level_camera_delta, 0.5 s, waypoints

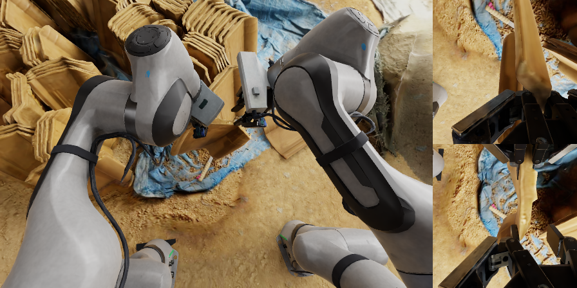R 58 555 260, -50 87 -7, -14 0 99, 40. L -37 581 243, 17 98 3, -13 0 99, 10. Camera 1015, 0 95 30, 100 0 0

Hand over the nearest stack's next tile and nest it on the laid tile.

R471553495498501500501 L499500501500500500491
